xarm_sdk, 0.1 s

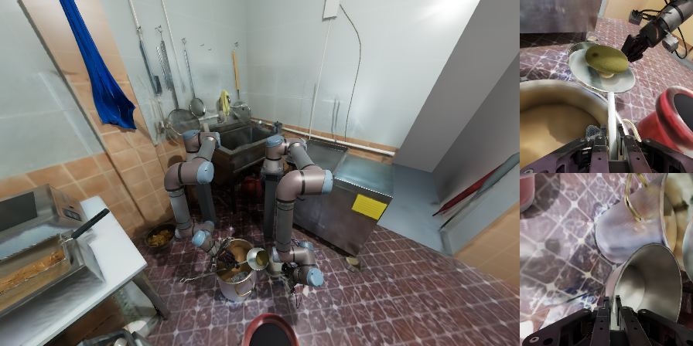R -491 -449 -457, 37 43 -83, 53 63 57, 10. L -527 -163 -394, -1 -70 -71, -89 -32 33, 17. Camera -993 -372 600, 83 14 -54, 17 -99 1
right.set_servo_cartesian([-491.0, -449.3, -457.3, 145.6, 0.2, 139.6])
right.set_gripper_position(102)
left.set_servo_cartesian([-526.6, -162.6, -393.9, 155.3, -38.2, -54.4])
left.set_gripper_position(168)

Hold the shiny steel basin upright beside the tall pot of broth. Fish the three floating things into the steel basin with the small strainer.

right.set_servo_cartesian([-490.9, -449.3, -457.3, 145.6, 0.2, 139.7])
right.set_gripper_position(0)
left.set_servo_cartesian([-540.6, -219.4, -376.3, 148.2, -28.1, -50.0])
left.set_gripper_position(3)
